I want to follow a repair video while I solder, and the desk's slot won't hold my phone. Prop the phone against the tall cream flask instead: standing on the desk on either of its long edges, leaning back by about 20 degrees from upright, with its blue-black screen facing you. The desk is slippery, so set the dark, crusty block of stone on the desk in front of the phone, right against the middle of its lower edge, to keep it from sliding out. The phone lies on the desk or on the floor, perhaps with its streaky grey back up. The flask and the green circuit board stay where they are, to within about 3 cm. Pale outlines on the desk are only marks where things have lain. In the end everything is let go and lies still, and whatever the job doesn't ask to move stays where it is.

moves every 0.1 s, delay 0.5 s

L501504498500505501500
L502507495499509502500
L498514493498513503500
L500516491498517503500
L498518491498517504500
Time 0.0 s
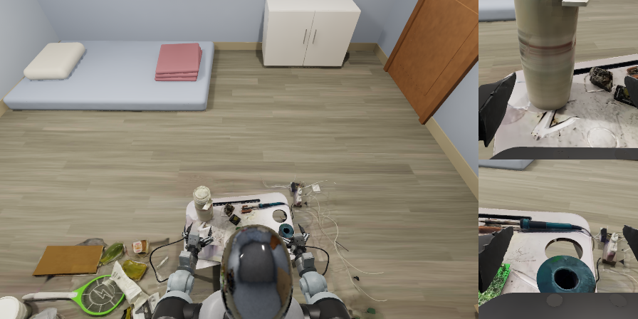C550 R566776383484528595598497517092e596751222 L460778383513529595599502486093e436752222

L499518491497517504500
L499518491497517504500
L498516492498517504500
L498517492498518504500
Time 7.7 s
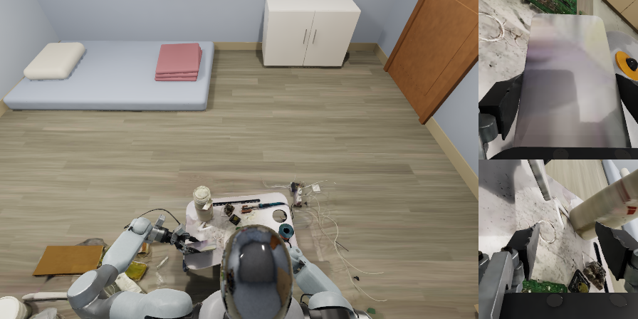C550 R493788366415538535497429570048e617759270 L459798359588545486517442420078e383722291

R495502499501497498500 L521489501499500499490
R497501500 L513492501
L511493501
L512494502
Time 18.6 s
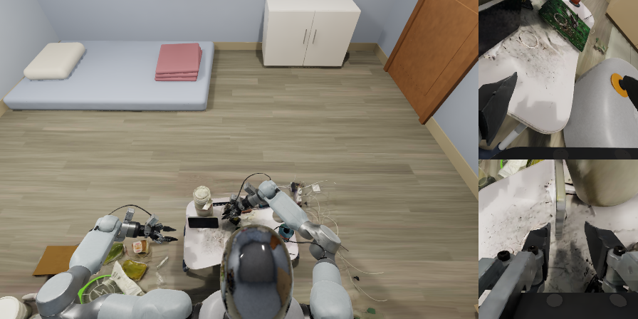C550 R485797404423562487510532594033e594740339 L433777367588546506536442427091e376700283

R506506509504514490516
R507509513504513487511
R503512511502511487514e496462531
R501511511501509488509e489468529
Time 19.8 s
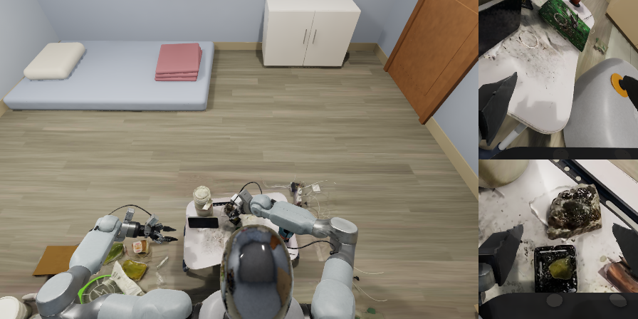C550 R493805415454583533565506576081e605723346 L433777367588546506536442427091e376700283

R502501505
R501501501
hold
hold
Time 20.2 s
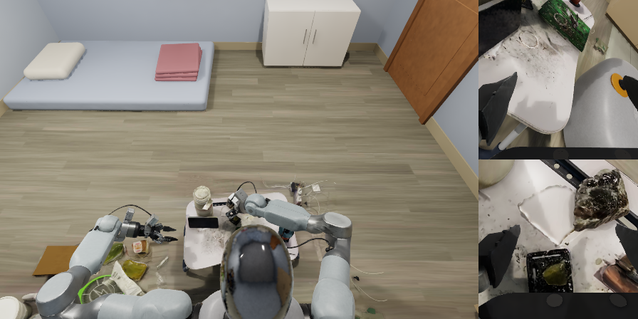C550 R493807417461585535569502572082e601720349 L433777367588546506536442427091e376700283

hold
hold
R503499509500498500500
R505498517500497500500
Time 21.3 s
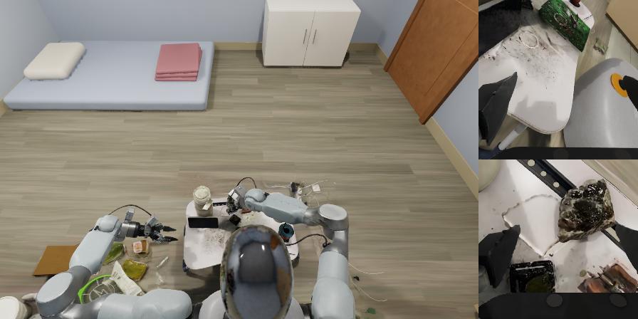C550 R494806425461586533566501575082e596711354 L433777367588546506536442427091e376700283

R498510503
R498509502
R498509501e490495504
R498509501e489493505
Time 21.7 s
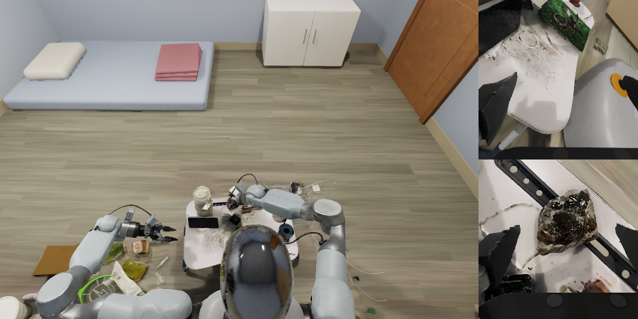C550 R494810430460585534565500576082e591707357 L433777367588546506536442427091e376700283

R500507502
R500505502
R499505501
R499504500499499500460
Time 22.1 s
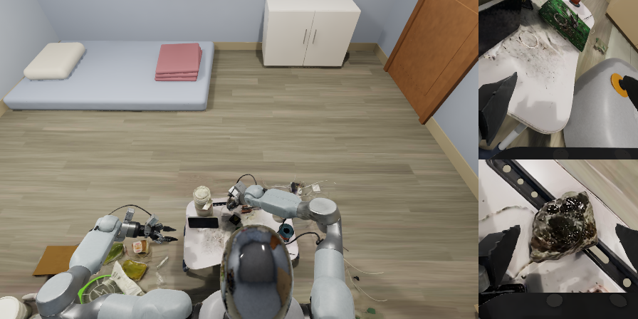C550 R493813431460585533565501576082e588706358 L433777367588546506536442427091e376700283

R500503499499499500460
R501501500500500499460
R501501499500500499460
R501501499500500500460
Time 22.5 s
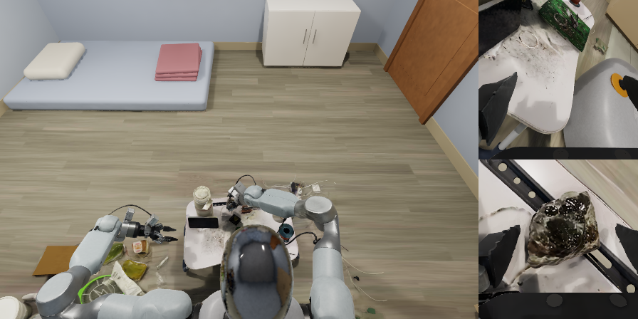C550 R493815432460586534565500576078e586705359 L433777367588546506536442427091e376700283

R501501499500500500460
hold
hold
hold
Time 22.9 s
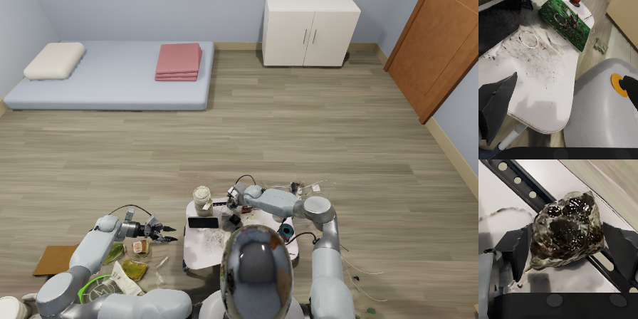C550 R493815432461586533565500576061e585705359 L433777367588546506536442427091e376700283

hold
R499491498
R499482498
R497470489
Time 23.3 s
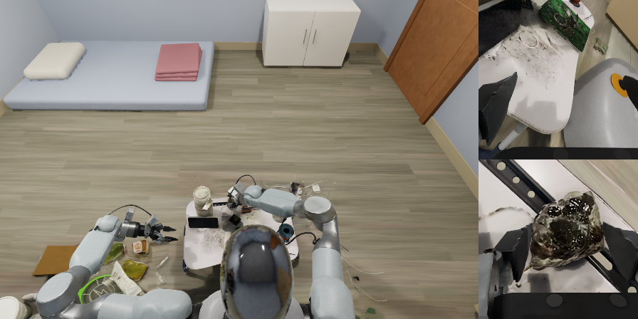C550 R493815432461586533565500576061e586705359 L433777367588546506536442427091e376700283

R497463479501501501490
R494474467500502501490
R492486461e513484498
R492494458499501501490e509485499
R497495474
R497495474
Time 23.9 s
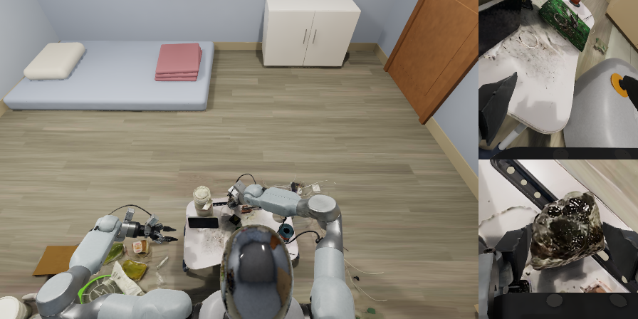C550 R494805426462586535567499574061e591700359 L433777367588546506536442427091e376700283

R497494471501502500490
R494494462
R493496471499501501490e501493500
R495497472e500493501
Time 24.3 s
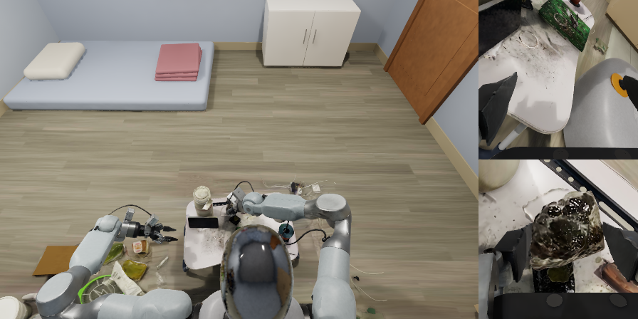C550 R493803413462586535568500573061e596697357 L433777367588546506536442427091e376700283

R496495471501502500490
R493495462500502500490
R493497472
R489498474500501501490
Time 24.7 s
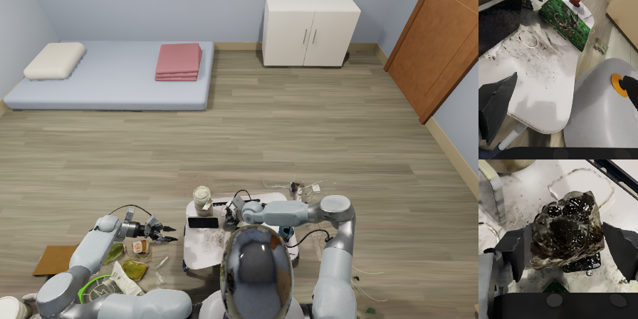C550 R492802401463586536570500571061e598696357 L433777367588546506536442427091e376700283

R487498472500503501490
R482500461499502501490
R486498474e494516500
R479502483500502501490e485522502
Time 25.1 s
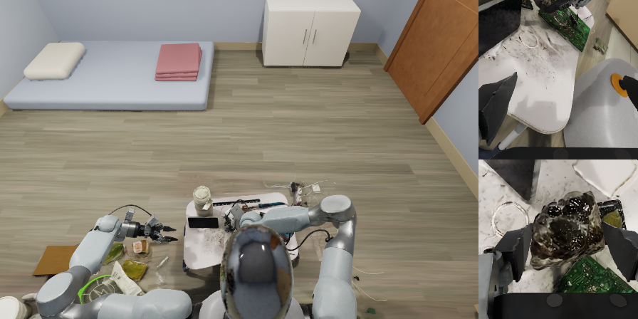C550 R491801390465586536572500570061e598696357 L433777367588546506536442427091e376700283

R471505490500504501490
R462507487499504501490
R464509498500504500490
R465511507500503500490e468531498
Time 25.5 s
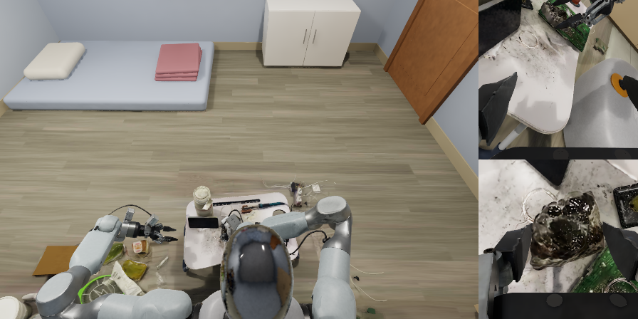C550 R487801379466586538574500567061e594701357 L433777367588546506536442427091e376700283

R469512512500503500490e473533495
R478509509500503501490
R482509508
R485510509500502500490
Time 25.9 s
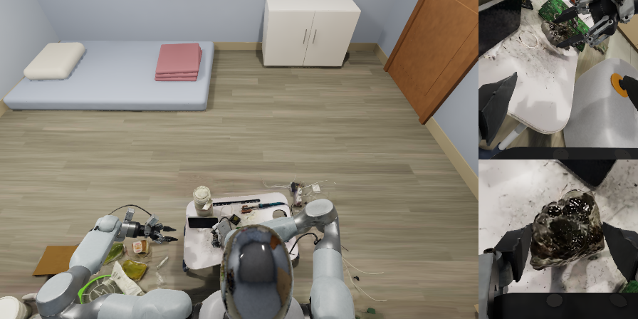C550 R474803375467586539577500563061e584709358 L433777367588546506536442427091e376700283

R486511508e487520493
R489509506e492522491
R492508504
R493505504
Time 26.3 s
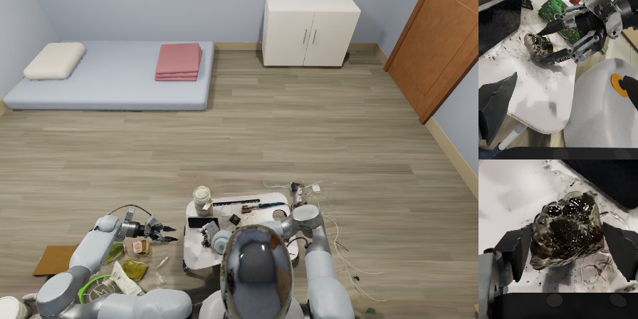C550 R464808377468586540579500561061e575718357 L433777367588546506536442427091e376700283

R493504505
R494504504500501500490e495513494
R494504504e495515493
R494505502
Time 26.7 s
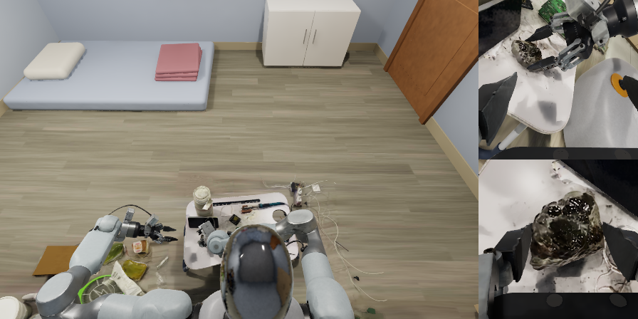C550 R460812379469586540580500560061e570724355 L433777367588546506536442427091e376700283

R496502503
R498500502
R499500502
R499499501
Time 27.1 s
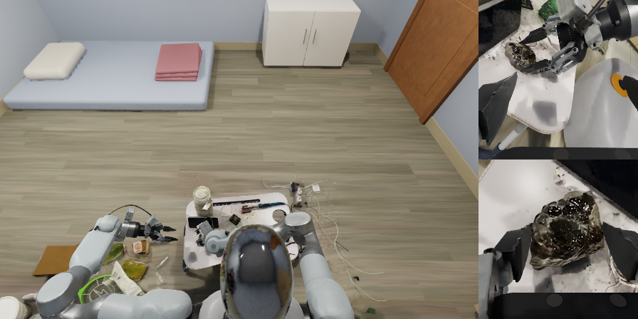C550 R458813380469586541580500560061e569727353 L433777367588546506536442427091e376700283

R499499501
hold
hold
hold
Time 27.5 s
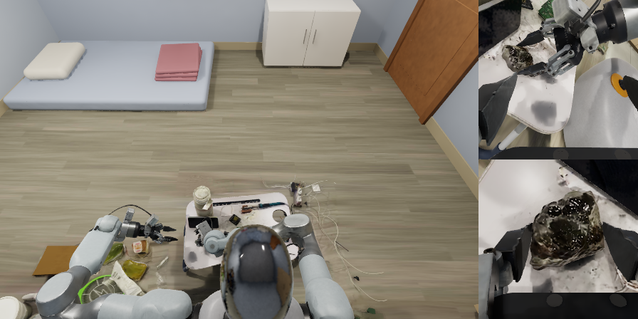C550 R457814380469586541580500560061e568728353 L433777367588546506536442427091e376700283

hold
R500501503
R500502505
R501503506
R501502507
R501502507e500506497
R501502507e500506497
R501503504
R501502503
R502502502
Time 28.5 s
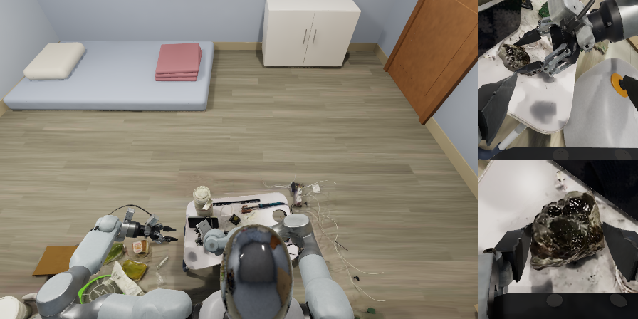C550 R457815382469586540580501560061e568729352 L433777367588546506536442427091e376700283

R502502502
R502502501
R502502501
R502502501
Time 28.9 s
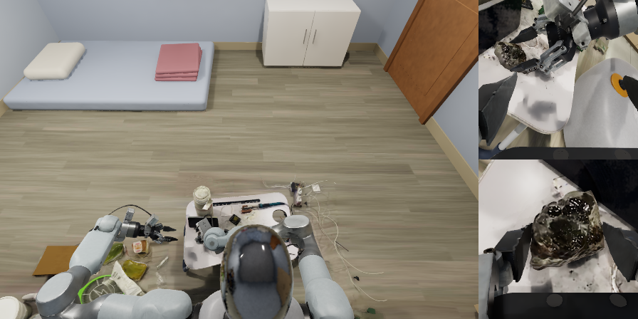C550 R456815384469586541580501560061e568730352 L433777367588546506536442427091e376700283

R502501501
R502501501
R502502501
R502502501
R502501501501501500514
R502501501500501500513
R502502500500500499512
R500500498500500500505
R499500498
R499500498
hold
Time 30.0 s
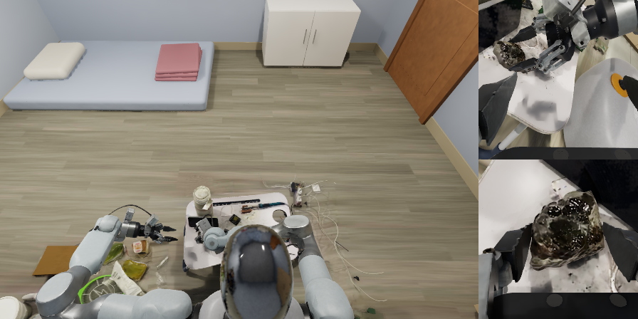C550 R457815385469586542581500559070e568730352 L433777367588546506536442427091e376700283

hold
R503489494
R506479490
R513467486499499500500
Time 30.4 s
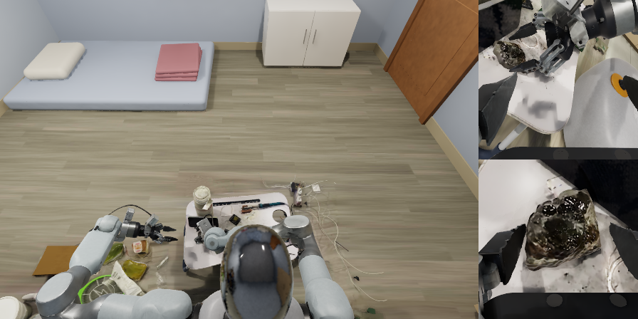C550 R457815385469586542581500559073e569729352 L433777367588546506536442427091e376700283

R519461485498499499500
R528463487496500497508
R532466488495499497508
R536468491495499496511
R537469492494500496507e527462509
R535468492494500496510e525455509
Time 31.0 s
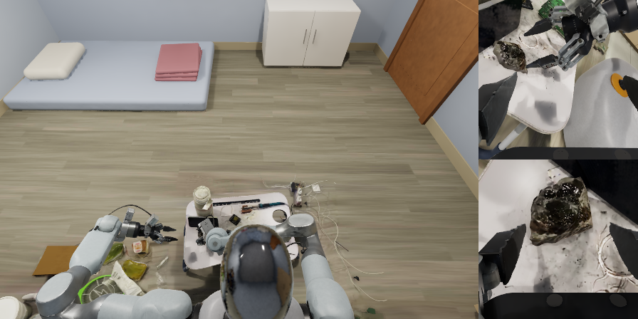C550 R465804378472588538581500559074e576725353 L433777367588546506536442427091e376700283

R538468495495500495507
R523481497498499497505
R506491501e506489501
R499498500e500494502
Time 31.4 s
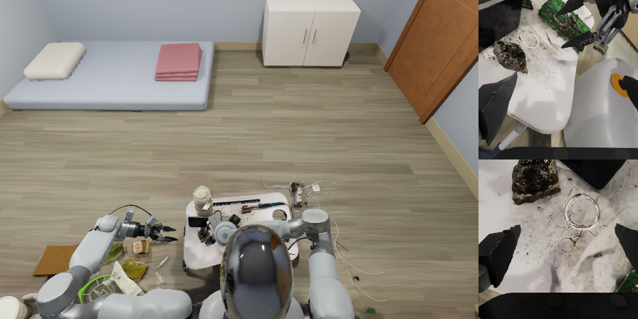C550 R478795373477593530580501559084e585718355 L433777367588546506536442427091e376700283

R499498501
hold
hold
hold
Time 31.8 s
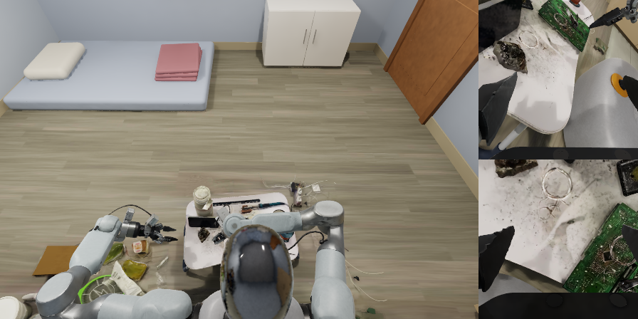C550 R488787372481595526580500560091e592707357 L433777367588546506536442427091e376700283

hold
hold
hold
hold
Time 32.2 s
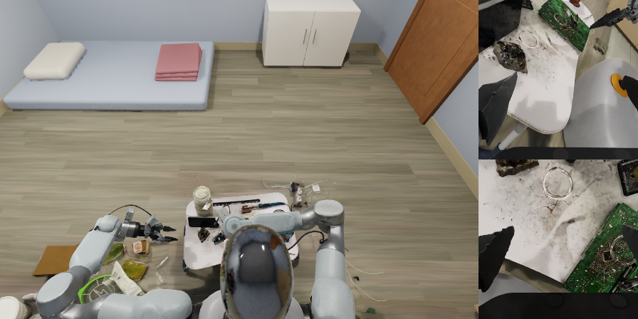C550 R487787372481595526580500560091e591706357 L433777367588546506536442427091e376700283

hold
hold
hold
hold
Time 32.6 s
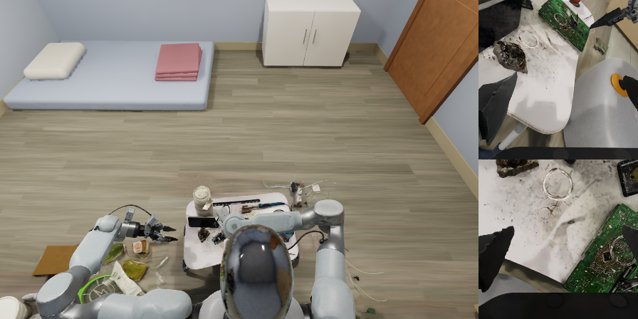C550 R487787372481595526580500560091e591706357 L433777367588546506536442427091e376700283

hold
hold
hold
hold
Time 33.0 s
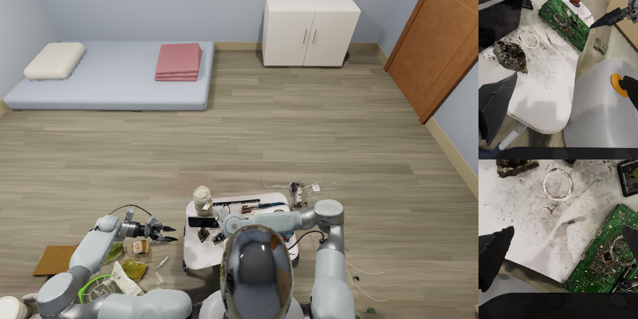C550 R487787372481595526580500560091e591706357 L433777367588546506536442427091e376700283

done
